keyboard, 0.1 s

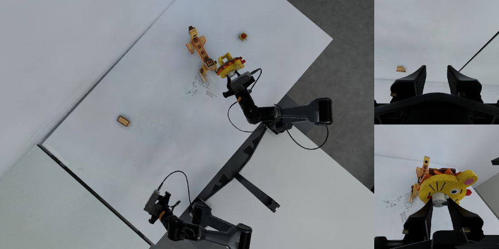R 198 1139 263, -24 51 82, 82 -34 45, 34. L -154 1170 -284, -49 82 29, -51 0 -86, 39. Camera 1340, 0 100 4, 100 0 0

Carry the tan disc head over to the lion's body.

R> a1 x34
